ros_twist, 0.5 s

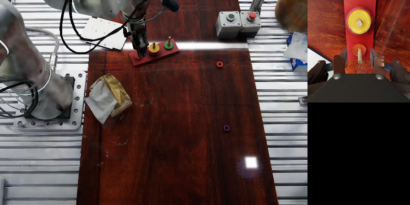R 303 174 51, 1 0 -100, 36 -93 0, 44. Camera 360 -353 847, -1 38 -93, 100 0 0

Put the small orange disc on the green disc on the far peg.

twist: {linear: {x: -0.001, y: 0.000, z: -0.019}, angular: {x: 0.00, y: 0.00, z: 0.00}}
gripper: {position: 0.045}
